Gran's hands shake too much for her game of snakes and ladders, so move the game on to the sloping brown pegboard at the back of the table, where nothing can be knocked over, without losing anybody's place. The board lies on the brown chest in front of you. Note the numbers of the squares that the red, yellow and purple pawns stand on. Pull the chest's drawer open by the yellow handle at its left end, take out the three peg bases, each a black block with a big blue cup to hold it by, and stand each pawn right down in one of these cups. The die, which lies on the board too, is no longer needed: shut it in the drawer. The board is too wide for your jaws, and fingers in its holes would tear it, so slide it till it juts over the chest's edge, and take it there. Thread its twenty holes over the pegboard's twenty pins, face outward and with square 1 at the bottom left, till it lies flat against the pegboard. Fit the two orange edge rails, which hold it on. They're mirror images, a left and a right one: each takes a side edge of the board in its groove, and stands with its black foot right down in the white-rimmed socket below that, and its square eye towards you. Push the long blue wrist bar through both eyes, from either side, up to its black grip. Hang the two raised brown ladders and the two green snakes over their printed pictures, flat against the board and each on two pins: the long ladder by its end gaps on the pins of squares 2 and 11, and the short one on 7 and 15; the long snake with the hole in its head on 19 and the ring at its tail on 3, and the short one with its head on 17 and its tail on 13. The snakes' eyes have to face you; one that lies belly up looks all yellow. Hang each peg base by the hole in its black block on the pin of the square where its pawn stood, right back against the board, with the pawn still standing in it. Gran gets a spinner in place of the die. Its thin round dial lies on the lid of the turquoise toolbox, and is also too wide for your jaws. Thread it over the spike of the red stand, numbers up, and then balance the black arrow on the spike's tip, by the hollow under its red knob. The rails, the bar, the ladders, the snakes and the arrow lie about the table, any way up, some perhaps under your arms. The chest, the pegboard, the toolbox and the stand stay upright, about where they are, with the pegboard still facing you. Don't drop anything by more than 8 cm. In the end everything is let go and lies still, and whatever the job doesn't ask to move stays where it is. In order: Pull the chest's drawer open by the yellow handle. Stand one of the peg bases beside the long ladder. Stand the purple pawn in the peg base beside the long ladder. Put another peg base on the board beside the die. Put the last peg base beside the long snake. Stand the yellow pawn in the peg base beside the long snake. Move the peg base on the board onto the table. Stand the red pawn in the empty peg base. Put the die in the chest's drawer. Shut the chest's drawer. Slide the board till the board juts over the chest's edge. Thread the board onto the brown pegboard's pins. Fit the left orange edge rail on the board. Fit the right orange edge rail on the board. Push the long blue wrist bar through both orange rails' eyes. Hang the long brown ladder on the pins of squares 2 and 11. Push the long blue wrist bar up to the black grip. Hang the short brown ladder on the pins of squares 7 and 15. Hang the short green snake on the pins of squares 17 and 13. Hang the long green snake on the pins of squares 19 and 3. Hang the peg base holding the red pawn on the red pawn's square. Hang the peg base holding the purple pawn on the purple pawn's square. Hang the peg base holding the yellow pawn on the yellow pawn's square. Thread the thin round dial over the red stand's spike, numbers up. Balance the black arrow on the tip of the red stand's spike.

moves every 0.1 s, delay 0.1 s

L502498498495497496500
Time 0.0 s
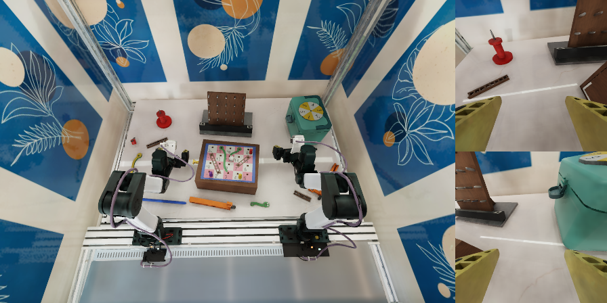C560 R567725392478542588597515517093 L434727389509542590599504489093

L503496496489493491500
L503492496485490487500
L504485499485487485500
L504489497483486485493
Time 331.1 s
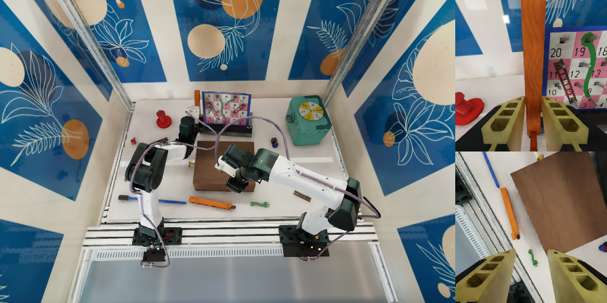C560 R505699336470594519545496589045 L460709429510525596599501490022

R506504495497498494500 L496485508504497499490
R506505496497498494500 L497489506504498499490
R506505496498498494500 L497489506503498499490
R505505496498498494500 L497490506503498499490
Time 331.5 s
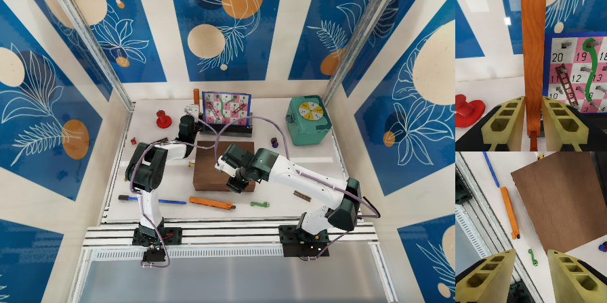C560 R505699336471594519545496589045 L460707430509524597600501491022

R505505496498498494500 L497490505503498499490
R505505496498498494500 L498490505503498499490
R506505496497498494500 L498490505503499499490
R505505496498498494500 L498490505503499499490
R505504496498498495500 L498490505503499499490
R505503496498498496500 L498490505503499499490
R504503497498499496500 L498490505503499499490
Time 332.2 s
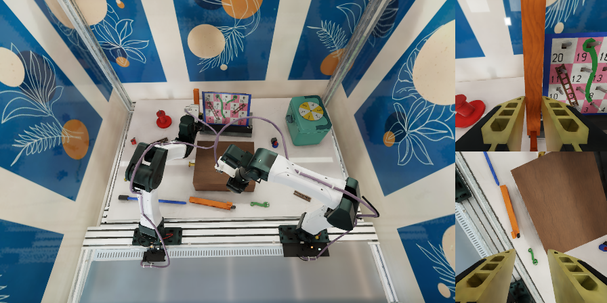C560 R505699335472594518544496590045 L460707430509523597600501491022

R504503497498499496500 L498491505503499499490
R504503497498499496500 L499493504
R504503497498499496500 L499497502
R504503497498499496500
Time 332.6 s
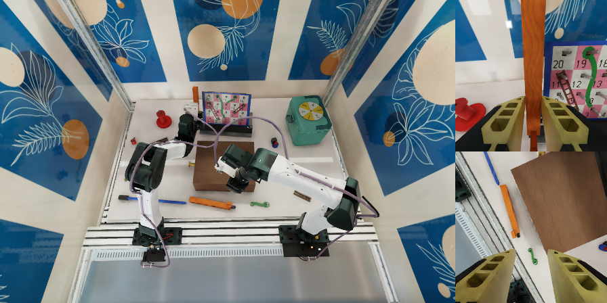C560 R505699335472594518544496590045 L459705431508521597600501491022

R504503497498499496500
R503502498499499497500
R503502498
R502501499
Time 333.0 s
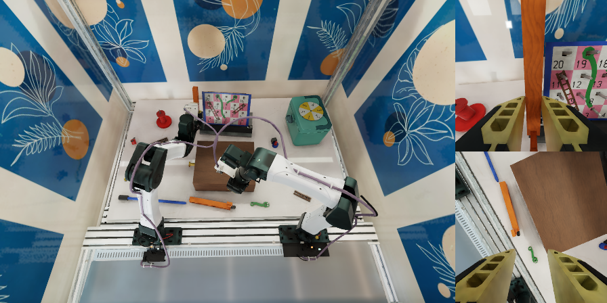C560 R506700335474595517544496590045 L459705431508521597600501491022

hold
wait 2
L502502506
L503505511
L504507513
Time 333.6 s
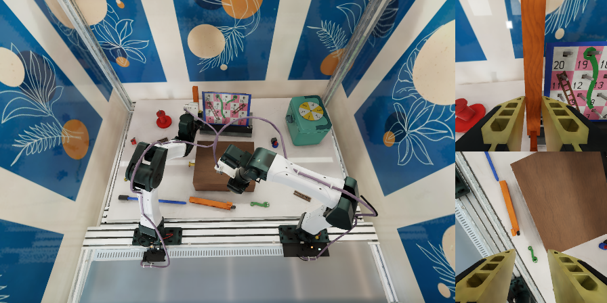C560 R506700335475595516543496590045 L459705432508520598600500492022

L503508511
L503506509
L502503506
L502503505
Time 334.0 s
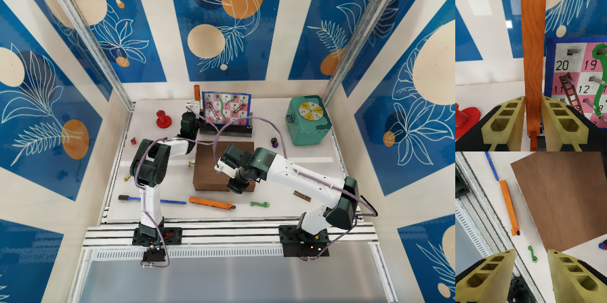C560 R506700335475595516543496590045 L460707436508520598600501492022

L502504505
L502506507
L502507507499499500490
L501506504
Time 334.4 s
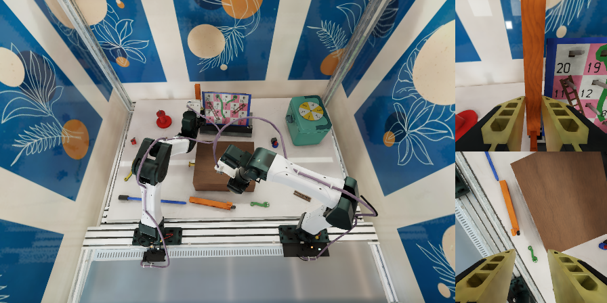C560 R506700335475595516543496590045 L461707438508520598600500492022

L501504502
L501503500
L501502500
L501504499
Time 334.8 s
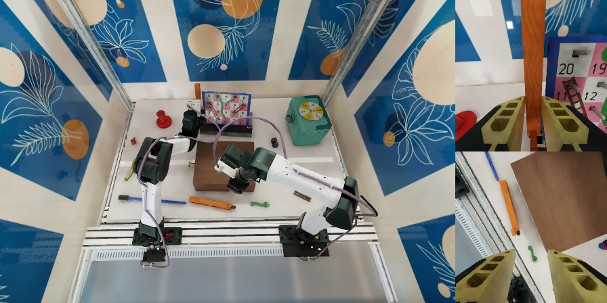C560 R506700335475595516543496590045 L461708439507519598600500493022

L501504499
L501504499
L501504499
L501504499
L501504499
L501504499
L501504499
L501504499
L501504499
L503504498
L505504498
L505503498
L503503498
L502502499
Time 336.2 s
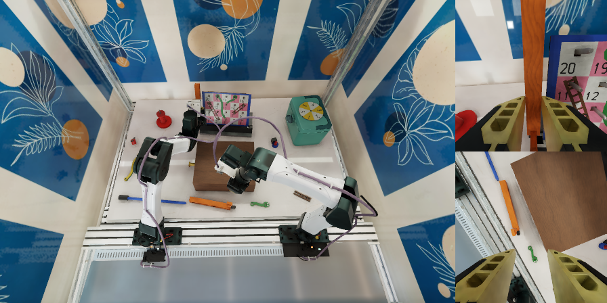C560 R506700335475595516543496590045 L461708439506520598600500494022

L502503499
L502503499
L502502499
L503502499
L502502499
L502502499
L503502499
L503502499
L502502499
L502502499
L504502498
L506502498499502500490
L506502498
L506502498
L506502498
L506502498
L506502498
L505502498
L503502498
hold
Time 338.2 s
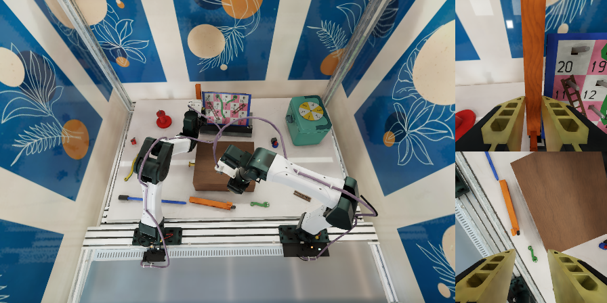C560 R506700335475595516543496590045 L462709439507520598600500493022

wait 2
L502501499
L504502499
L505502498
L506502498
L506503498
